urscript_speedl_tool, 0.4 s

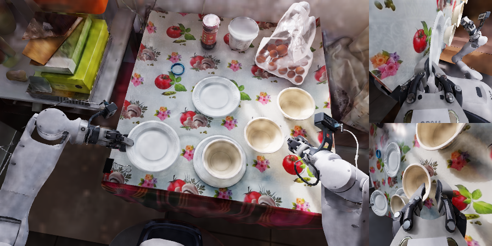R 347 768 261, -15 72 68, 84 45 -29, 24. L -176 785 254, 87 49 -6, 48 -87 -4, 2. Camera 845, 0 92 39, 100 0 0

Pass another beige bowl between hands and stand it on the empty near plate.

speedl(in_tool([-0.045, -0.005, 0.066, 0.00, 0.00, 0.01]), a=5) # right
rq_move(207) # right
speedl(in_tool([0.001, -0.002, -0.001, 0.00, 0.01, 0.00]), a=5) # left
rq_move(255) # left
